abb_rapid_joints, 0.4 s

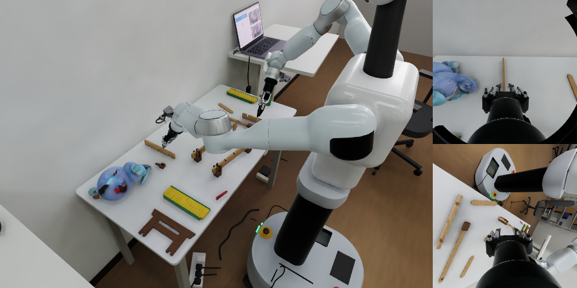R joints 52 42 -133 81 -72 25 55, 425 -241 165, -7 72 -69, -44 60 67, 47. L joints -13 -76 72 -46 -120 29 -34, 752 120 66, 50 -1 -87, -2 -100 0, 27. Camera -2 800 962, 41 -62 -67, -84 -55 0
T_ROB_R: MoveAbsJ [51.9,42.4,-133.4,80.6,-71.8,25.1,55.3], vmax, fine, tool0;
T_ROB_R: g_MoveTo 47.1;
T_ROB_L: MoveAbsJ [-12.7,-75.7,71.7,-45.6,-120.5,29.2,-34.2], vmax, fine, tool0;
T_ROB_L: g_MoveTo 26.9;

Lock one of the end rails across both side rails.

T_ROB_R: g_MoveTo 48.2;
T_ROB_L: MoveAbsJ [-12.1,-76.3,71.8,-43.9,-120.4,28.7,-33.7], vmax, fine, tool0;
T_ROB_L: g_MoveTo 28.0;
